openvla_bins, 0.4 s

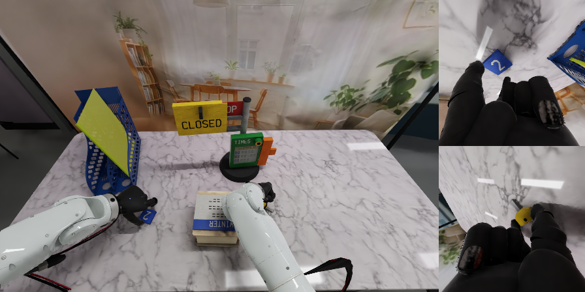R 174 225 730, 8 74 67, -58 58 -57, 44, tips 9 -109 203, 14 -167 201, -3 -121 122, 12 -123 89, 27 -118 103. L -276 241 695, 20 75 64, 24 -67 71, 57, tips -30 98 222, -29 166 205, -22 118 121, -8 119 114, 8 117 107. Camera 704, 0 -68 -73

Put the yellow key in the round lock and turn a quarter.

128 128 129 128 128 128 0 129 127 127 129 129 127 128 128 128 128 128 128 128 128 128 128 123 122 128 128 128 165 128 128 128 128 128 128 128 128 128 128 128 128 128 128 128
